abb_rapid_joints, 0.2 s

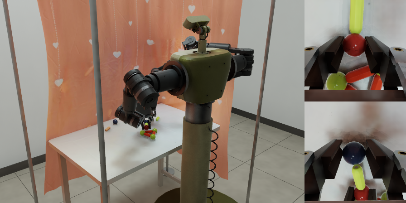R joints 0 115 -45 -41 -49 -52 -77, 491 -47 29, 5 18 -98, -75 -64 -15, 33. L joints -122 -106 152 -83 -23 97 -35, 414 21 32, 9 -23 -97, -57 -81 14, 31. Camera -988 1149 863, 72 -60 -34, -64 -77 0
T_ROB_R: MoveAbsJ [0.1,114.8,-45.0,-41.2,-49.0,-52.4,-76.6], vmax, fine, tool0;
T_ROB_R: g_MoveTo 33.3;
T_ROB_L: MoveAbsJ [-122.1,-105.7,151.7,-83.4,-22.6,96.6,-34.6], vmax, fine, tool0;
T_ROB_L: g_MoveTo 30.6;

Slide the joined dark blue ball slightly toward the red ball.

T_ROB_R: MoveAbsJ [0.8,114.6,-42.9,-43.4,-51.9,-52.4,-73.8], vmax, fine, tool0;
T_ROB_R: g_MoveTo 25.9;
T_ROB_L: MoveAbsJ [-121.8,-105.6,152.4,-84.0,-22.0,96.7,-35.1], vmax, fine, tool0;
T_ROB_L: g_MoveTo 26.0;
